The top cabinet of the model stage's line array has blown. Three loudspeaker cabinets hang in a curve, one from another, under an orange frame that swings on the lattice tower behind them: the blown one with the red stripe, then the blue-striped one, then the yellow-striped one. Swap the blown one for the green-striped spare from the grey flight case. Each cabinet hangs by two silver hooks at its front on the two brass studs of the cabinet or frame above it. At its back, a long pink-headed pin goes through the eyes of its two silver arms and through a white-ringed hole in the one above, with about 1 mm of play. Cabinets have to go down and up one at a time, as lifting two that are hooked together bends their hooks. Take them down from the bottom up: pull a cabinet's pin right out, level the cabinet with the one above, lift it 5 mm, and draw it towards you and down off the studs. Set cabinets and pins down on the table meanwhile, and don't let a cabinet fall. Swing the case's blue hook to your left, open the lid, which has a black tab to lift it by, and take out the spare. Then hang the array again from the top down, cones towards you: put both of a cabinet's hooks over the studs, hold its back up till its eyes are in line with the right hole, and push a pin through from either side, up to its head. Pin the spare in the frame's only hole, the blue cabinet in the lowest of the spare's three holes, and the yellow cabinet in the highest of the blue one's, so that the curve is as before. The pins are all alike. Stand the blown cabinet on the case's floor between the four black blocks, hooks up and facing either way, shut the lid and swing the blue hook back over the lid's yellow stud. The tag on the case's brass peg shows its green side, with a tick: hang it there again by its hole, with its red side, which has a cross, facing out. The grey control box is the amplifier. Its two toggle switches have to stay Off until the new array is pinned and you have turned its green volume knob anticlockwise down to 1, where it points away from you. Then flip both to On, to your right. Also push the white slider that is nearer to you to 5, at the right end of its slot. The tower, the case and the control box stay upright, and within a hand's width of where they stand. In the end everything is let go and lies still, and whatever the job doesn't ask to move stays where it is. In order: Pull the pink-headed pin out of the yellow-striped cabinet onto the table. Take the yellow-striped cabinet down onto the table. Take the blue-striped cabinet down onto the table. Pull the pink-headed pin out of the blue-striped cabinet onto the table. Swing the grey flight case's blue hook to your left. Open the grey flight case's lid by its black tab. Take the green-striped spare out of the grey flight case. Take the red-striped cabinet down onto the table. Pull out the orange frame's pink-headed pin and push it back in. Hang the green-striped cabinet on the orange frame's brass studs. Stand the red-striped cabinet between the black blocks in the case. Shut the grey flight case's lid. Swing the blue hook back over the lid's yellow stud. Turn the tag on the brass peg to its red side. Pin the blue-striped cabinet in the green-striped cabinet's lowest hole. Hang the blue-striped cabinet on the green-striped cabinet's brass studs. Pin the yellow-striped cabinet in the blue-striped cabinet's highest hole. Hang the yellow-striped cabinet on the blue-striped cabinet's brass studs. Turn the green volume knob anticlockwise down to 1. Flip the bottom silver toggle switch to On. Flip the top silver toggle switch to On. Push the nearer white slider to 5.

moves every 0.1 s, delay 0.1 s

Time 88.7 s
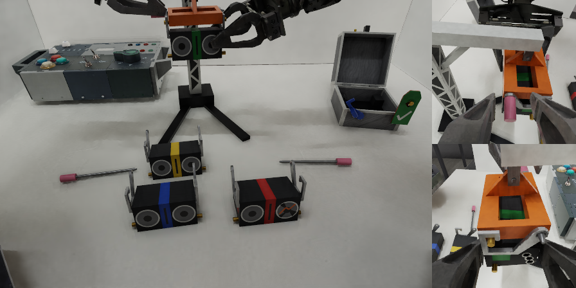C537 R499537367407534485484501599054 L479525368587547513515499401035

R500500499500499500515 L483500498
R500501499500500500515 L468500495
R500500499500500500513 L456507492
R504501503 L454516488500500498500
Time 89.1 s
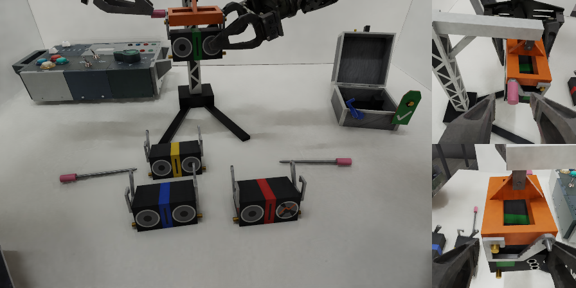C537 R497537365408534482481501598066 L470525367587547514516500401035

R523500508 L456525485501502496500
R537499510 L456532483500502494500
R544500503506517497500 L456536482499502493500
R541501494512532495500 L456536483499502493500
